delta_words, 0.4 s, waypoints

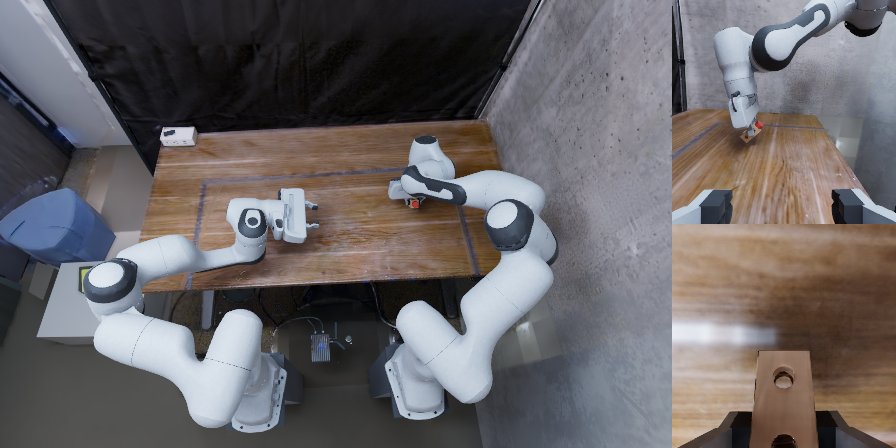R 296 1162 707, 2 97 -25, 100 0 9, 29. L -74 1054 585, 96 26 7, 9 -6 -99, 56. Camera 1221, 0 89 46, 100 0 0

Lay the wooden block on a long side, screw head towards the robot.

R left 5 down 4 away 1 tipaway 24 cw 2 tipleft 2 close 10 L right 0 open 1
